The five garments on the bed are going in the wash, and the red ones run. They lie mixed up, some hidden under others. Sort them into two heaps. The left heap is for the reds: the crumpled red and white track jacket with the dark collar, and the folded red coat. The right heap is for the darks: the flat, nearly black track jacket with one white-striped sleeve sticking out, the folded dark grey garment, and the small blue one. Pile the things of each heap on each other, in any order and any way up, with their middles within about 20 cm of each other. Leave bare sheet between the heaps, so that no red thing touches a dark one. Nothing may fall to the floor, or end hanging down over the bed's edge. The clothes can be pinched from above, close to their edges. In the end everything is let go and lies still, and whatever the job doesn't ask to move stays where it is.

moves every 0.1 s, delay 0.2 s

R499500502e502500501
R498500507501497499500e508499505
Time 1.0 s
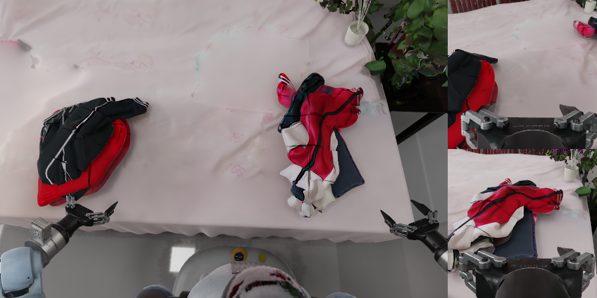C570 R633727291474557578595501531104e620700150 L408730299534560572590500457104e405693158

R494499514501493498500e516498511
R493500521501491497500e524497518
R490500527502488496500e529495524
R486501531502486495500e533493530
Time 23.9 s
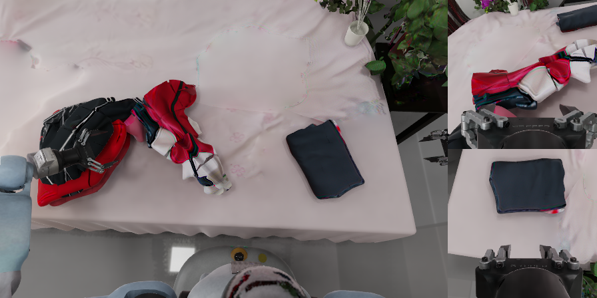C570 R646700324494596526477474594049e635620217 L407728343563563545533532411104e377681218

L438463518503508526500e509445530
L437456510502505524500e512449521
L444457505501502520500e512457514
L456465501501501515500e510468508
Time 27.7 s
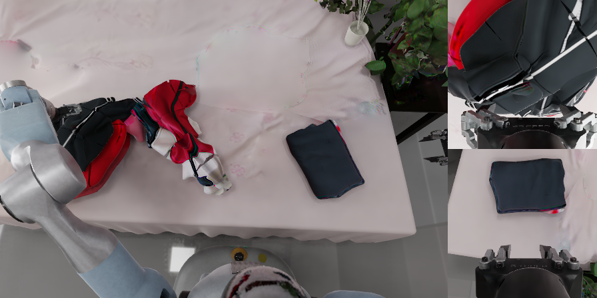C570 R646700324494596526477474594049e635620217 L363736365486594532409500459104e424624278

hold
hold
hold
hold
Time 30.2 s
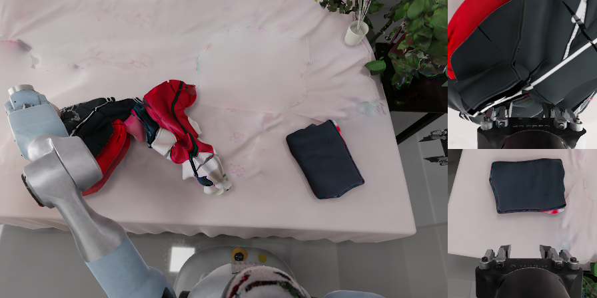C570 R646700324494596526477474594049e635620217 L363744366487594531409501459051e428630285

L499504502
L499503503
L499503503
L499504503
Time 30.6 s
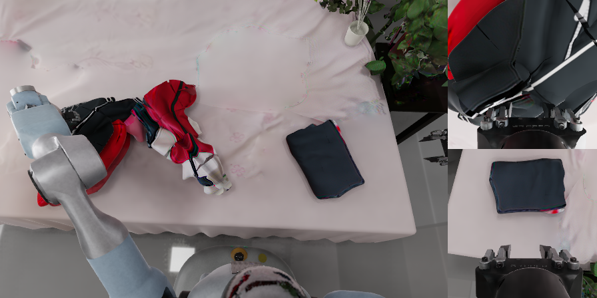C570 R646700324494596526477474594049e635620217 L362746366486594531409500460051e428631287

L500505502
L500504502
L500504502
L500500500
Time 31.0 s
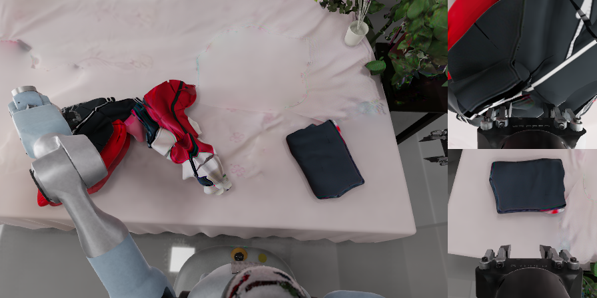C570 R646700324494596526477474594049e635620217 L362747367486594531409500460051e428632288

L500500500
hold
hold
L500502501500500500485
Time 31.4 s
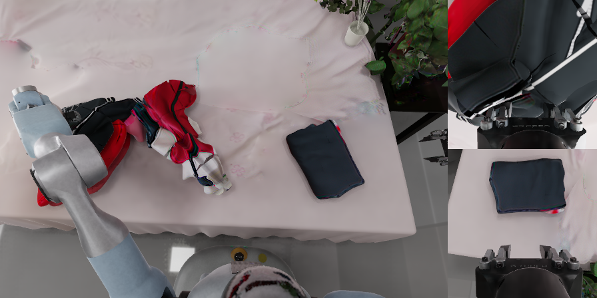C570 R646700324494596526477474594049e635620217 L362747367486594531409500460051e428633288

L500504502500500500485
L500504501500500500490
L499503499500500500462
L499503498500500500464
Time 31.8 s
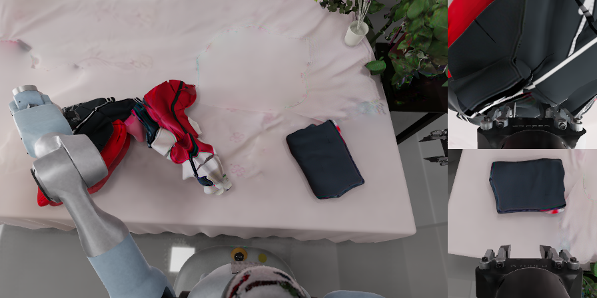C570 R646700324494596526477474594049e635620217 L362747368486594531408500460037e428633288

L500502498500500500476
L499501498499500500491
L499501498499500500491
L499501499500500500491
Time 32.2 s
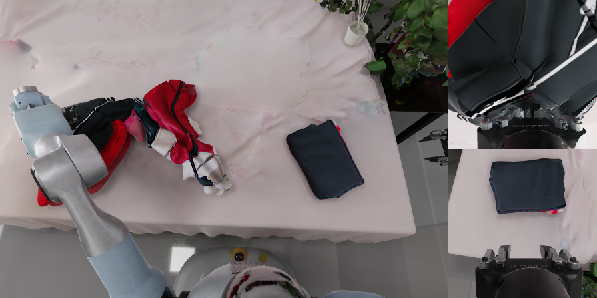C570 R646700324494596526477474594049e635620217 L362748368486594531408500460010e428633288

hold
hold
hold
hold
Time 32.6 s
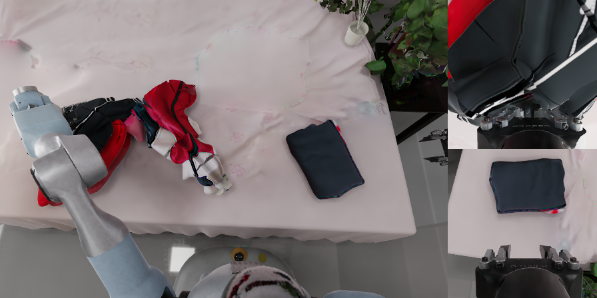C570 R646700324494596526477474594049e635620217 L362748368486594532408500460010e428633288

L500491499
L500482498
L502463494502500500492
L504451488504501499491
L506443488506502499492
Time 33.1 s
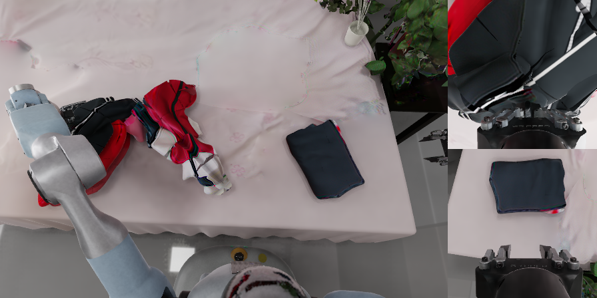C570 R646700324494596526477474594049e635620217 L362741366487594532408500460010e429628284

L509441490507502499491
L518442492508503499491
L523444492508503499492e524466470
L530447493508503498491e527468470
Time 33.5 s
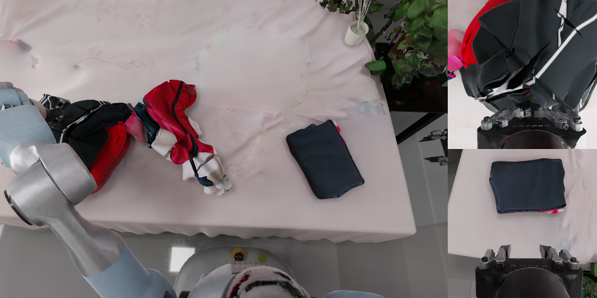C570 R646700324494596526477474594049e635620217 L366721360489592539407504463010e433614273

L531450492508502499491
L534451492508503499491
L536452493508503498491
L536452493509503498491
